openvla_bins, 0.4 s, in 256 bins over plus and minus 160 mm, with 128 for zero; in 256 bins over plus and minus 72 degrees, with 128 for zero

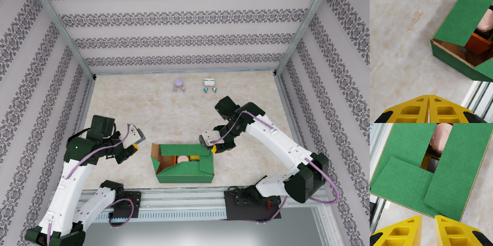R 115 101 814, -43 59 69, -36 -81 46, 12. L -196 95 786, 46 11 88, 53 76 -37, 0. Camera 956, -1 -49 -87

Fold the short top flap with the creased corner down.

185 135 95 133 151 184 86 149 142 159 137 134 164 0
